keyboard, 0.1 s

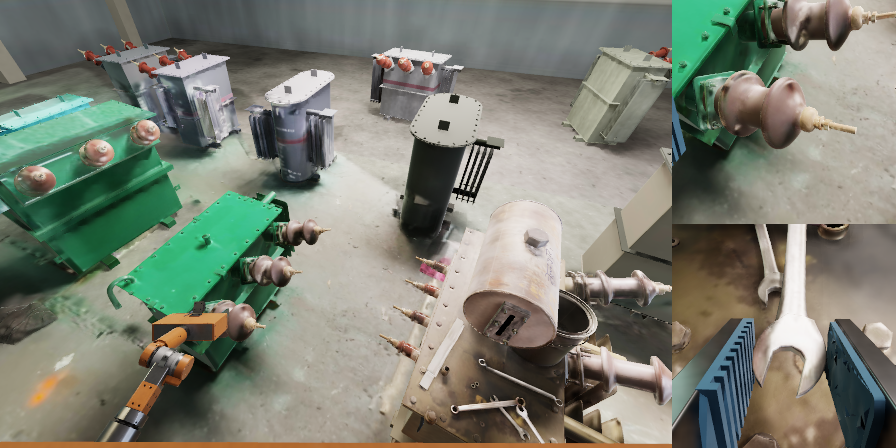R 543 920 125, -23 64 73, 96 1 29, 28. L -385 806 464, 0 69 73, 100 0 1, 88. Base. Camera 969, 0 68 73, 100 0 0

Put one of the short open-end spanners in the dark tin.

R> d5 r2 w5 x28
